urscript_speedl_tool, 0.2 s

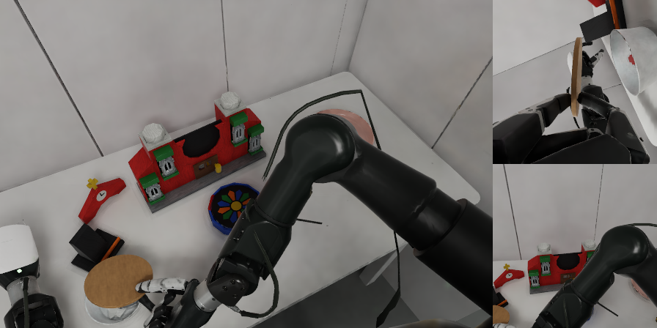R -204 656 195, -94 -5 35, -18 93 -33, 6, tips -6 136 173, -4 163 173, -9 118 108, -35 125 113, -59 129 105. L -501 729 315, -50 81 32, -23 -48 85, 42, tips 9 117 182, 9 182 180, 12 122 112, 39 125 116, 64 129 106. Camera 789, 0 80 60, 100 0 0

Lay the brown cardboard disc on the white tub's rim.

speedl(in_tool([-0.007, 0.048, -0.058, -0.23, -0.40, -0.51]), a=5) # right
rq_move(255) # right
set_thumb([0.000, 0.000, 0.000]) # right
set_index([0.000, 0.000, 0.000]) # right
set_middle([0.000, 0.000, 0.000]) # right
set_ring([0.000, 0.000, 0.000]) # right
set_little([0.000, 0.000, 0.000]) # right
speedl(in_tool([0.000, 0.000, 0.000, 0.00, 0.00, 0.00]), a=5) # left
rq_move(136) # left
set_thumb([0.000, 0.000, 0.000]) # left
set_index([0.000, 0.000, 0.000]) # left
set_middle([0.000, 0.000, 0.000]) # left
set_ring([0.000, 0.000, 0.000]) # left
set_little([0.000, 0.000, 0.000]) # left
